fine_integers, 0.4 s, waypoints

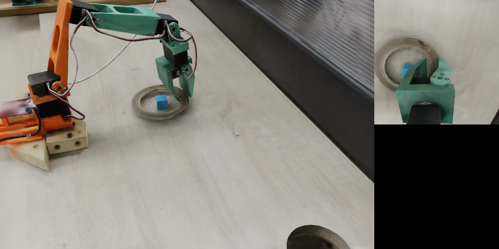R 203 58 23, 12 3 -99, 96 26 13, 17. Camera 94 -456 367, 17 75 -63, 97 -22 0
20289,5817,2276,18514,24339,1557,1726

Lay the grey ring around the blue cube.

20227,5712,1501,18532,24362,1508,3226
